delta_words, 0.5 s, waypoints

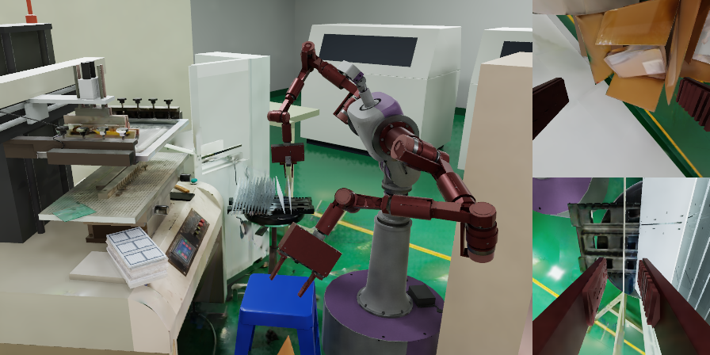R 114 797 2220, 6 100 0, -100 6 0, 26. L 60 745 1154, -55 79 -29, 82 57 0, 91. Camera 822, 0 34 94, 100 0 0

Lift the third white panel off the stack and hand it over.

R right 2 down 3 away 2 tipaway 0 open 1 L left 85 up 75 away 51 tipaway 6 cw 1 tipleft 7 open 1
